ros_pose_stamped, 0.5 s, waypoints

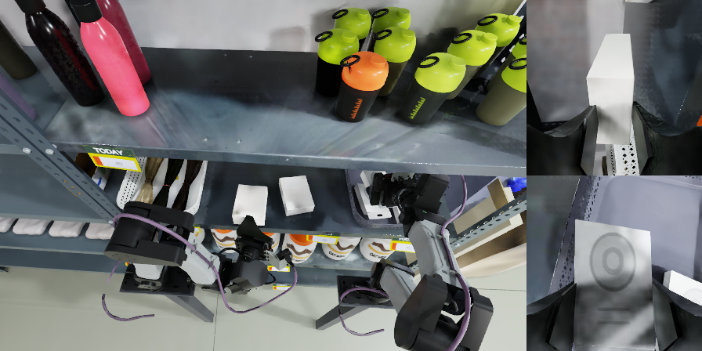R 284 -336 104, 86 19 -48, 22 -98 0, 67. L 158 54 84, 95 -28 -11, -13 -5 -99, 34. Camera -177 1 820, 56 3 -83, 6 -100 0
right_pose: {position: {x: 0.2838, y: -0.3359, z: 0.1041}, orientation: {x: -0.855, y: -0.093, z: -0.507, w: 0.057}}
right_gripper: {position: 0.0673}
left_pose: {position: {x: 0.1577, y: 0.0538, z: 0.0844}, orientation: {x: -0.474, y: 0.577, z: -0.550, w: 0.375}}
left_gripper: {position: 0.0340}

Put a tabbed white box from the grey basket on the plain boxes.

right_pose: {position: {x: 0.2839, y: -0.3357, z: 0.1041}, orientation: {x: -0.855, y: -0.093, z: -0.507, w: 0.058}}
right_gripper: {position: 0.0268}
left_pose: {position: {x: 0.2031, y: -0.0750, z: 0.1104}, orientation: {x: -0.531, y: 0.551, z: -0.475, w: 0.435}}
left_gripper: {position: 0.0000}
